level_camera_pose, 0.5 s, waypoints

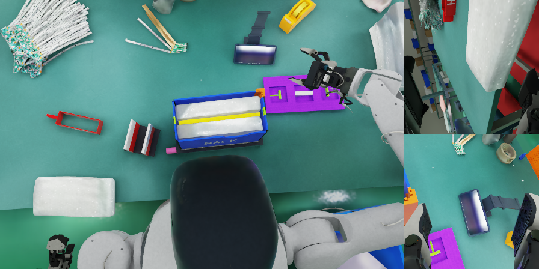R 281 936 363, -81 38 44, 29 -40 87, 85. L -462 1148 -181, 2 41 91, 5 91 -41, 94. Camera 1279, 0 99 16, 100 0 0
R570734341419538544529460587085 L385787205502541591505591459094

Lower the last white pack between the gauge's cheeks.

R570734341419538544529460587084 L382812212497523597501597477093
